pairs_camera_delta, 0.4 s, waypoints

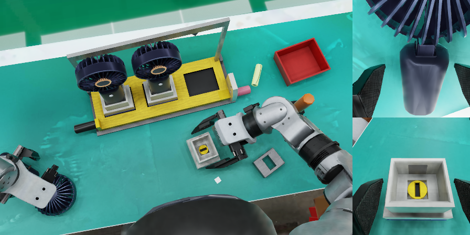R 57 67 704, -80 43 41, -37 -90 23, 74. L -319 124 706, -13 17 98, -50 84 -21, 74. Camera 731, 0 -25 -97

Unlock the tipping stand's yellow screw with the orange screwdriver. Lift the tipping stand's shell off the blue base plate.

R: position x=+33 y=-24 z=-29 rotation rx=+0.1 ry=+3.4 rz=+2.2 grip=+1 | L: position x=+14 y=-7 z=-44 rotation rx=-0.6 ry=+3.2 rz=-1.8 grip=+1
